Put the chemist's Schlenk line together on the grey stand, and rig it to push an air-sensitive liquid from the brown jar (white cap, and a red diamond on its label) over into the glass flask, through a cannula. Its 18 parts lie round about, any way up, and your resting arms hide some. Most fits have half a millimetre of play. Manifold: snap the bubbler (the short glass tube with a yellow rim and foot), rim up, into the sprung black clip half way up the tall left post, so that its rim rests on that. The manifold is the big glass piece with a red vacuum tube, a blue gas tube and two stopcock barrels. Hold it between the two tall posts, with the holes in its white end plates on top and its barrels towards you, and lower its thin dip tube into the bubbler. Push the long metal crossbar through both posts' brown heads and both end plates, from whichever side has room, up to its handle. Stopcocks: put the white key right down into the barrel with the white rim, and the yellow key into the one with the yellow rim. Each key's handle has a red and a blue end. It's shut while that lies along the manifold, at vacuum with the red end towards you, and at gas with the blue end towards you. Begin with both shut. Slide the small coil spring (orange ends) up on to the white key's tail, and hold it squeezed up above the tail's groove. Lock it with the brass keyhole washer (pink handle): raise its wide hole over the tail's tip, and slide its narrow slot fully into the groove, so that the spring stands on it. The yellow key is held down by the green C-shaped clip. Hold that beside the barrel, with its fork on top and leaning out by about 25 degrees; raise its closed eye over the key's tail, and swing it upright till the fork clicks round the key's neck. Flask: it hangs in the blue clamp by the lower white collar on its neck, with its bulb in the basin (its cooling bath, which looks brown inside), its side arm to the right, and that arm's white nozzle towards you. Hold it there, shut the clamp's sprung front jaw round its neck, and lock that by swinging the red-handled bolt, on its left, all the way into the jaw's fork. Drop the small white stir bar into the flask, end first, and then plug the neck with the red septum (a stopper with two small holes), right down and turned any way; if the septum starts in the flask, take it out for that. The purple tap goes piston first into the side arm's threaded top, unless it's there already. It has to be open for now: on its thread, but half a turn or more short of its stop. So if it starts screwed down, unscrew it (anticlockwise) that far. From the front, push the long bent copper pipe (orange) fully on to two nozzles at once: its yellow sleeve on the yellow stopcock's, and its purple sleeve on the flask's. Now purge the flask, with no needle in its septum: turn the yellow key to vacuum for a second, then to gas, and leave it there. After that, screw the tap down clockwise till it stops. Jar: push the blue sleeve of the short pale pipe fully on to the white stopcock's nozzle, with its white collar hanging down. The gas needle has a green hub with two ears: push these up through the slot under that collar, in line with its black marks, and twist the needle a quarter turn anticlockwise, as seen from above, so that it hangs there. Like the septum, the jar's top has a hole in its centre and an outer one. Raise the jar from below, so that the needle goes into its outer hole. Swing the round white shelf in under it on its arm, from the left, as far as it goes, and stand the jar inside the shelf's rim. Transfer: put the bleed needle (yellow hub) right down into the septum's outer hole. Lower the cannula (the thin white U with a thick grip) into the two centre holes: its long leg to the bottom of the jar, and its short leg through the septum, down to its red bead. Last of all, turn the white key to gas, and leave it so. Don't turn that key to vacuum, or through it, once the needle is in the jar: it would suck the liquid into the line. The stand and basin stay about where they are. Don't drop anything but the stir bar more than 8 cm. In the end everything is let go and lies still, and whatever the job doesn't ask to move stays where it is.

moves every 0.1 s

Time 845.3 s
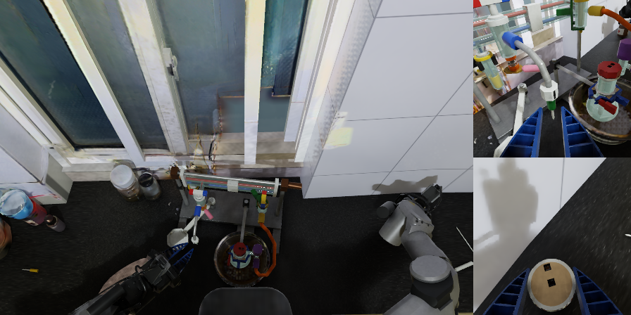C563 R650813364556570544562499422048e603719282 L460784321568525569570507428021e373733231

R499500500500500500460
R499500500500500500460
R499485500
R500471500
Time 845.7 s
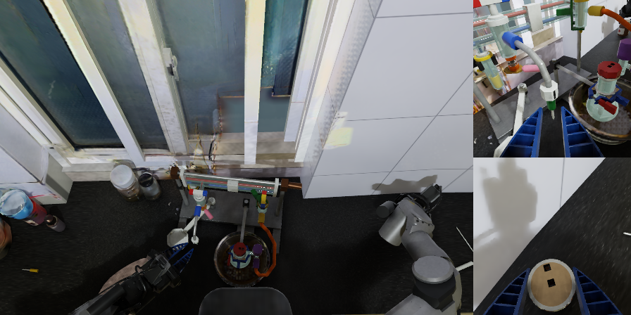C563 R650812363555571544562499422048e604718282 L460784321568525569570507428021e373733231

R503465502
R501470503
R500483503
R501492502
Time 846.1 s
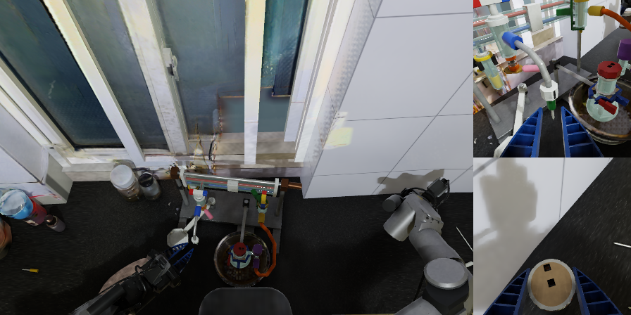C563 R650802364556571544562499422048e606711279 L460784321568525569570507428021e373733231

R501498501
R501498501
R501498501
R501498501
R501498501
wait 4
L498501503e500500502
L492504510501498499500e500501506
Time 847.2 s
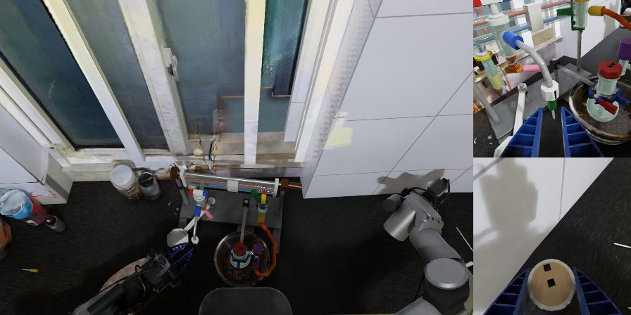C563 R650801364556570544562499422048e606711279 L459785322568524569570507429021e373734232

L484508519503496499500e500503511
L479512524504496499500e501504516
L476513528505497499500e501505520
L474513529506499499500e502504523
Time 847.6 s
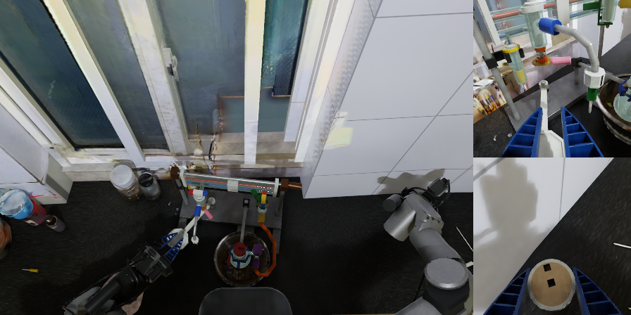C563 R650801364556570544562499422048e606711279 L451788331565519574574509433021e373735237

L474511527506502499500e502503526
L475510523506505500500e503501528
L477508518505508501500e504499528
L479508512503511501500e504498528
